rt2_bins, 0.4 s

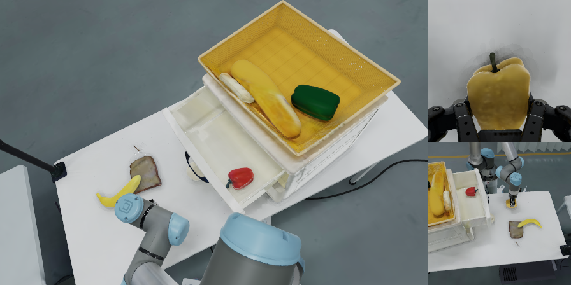R 268 343 38, 0 -1 -100, 90 44 0, 62. Camera 151 -1 1053, 39 16 -91, 7 -99 -15

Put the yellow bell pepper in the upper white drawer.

0 128 128 209 128 128 128 190
